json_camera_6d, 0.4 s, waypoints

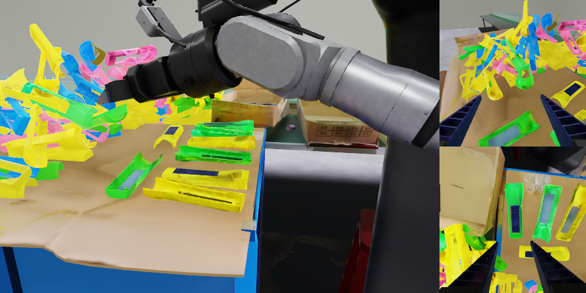R -9 -169 927, 9 93 36, -1 37 -93, 57. L -164 -90 600, -78 10 62, 58 -26 77, 103. Camera 261, 0 -95 -32
{"right": {"position": [-0.009, -0.169, 0.927], "rotation": [0.996, -0.075, -0.043, -0.013, 0.366, -0.930], "gripper": 0.057}, "left": {"position": [-0.164, -0.090, 0.600], "rotation": [-0.234, -0.962, -0.142, 0.580, -0.255, 0.774], "gripper": 0.103}}

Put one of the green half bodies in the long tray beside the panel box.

{"right": {"position": [-0.009, -0.152, 0.933], "rotation": [0.996, -0.075, -0.044, -0.014, 0.366, -0.930], "gripper": 0.056}, "left": {"position": [-0.164, -0.090, 0.600], "rotation": [-0.234, -0.962, -0.142, 0.580, -0.255, 0.774], "gripper": 0.103}}
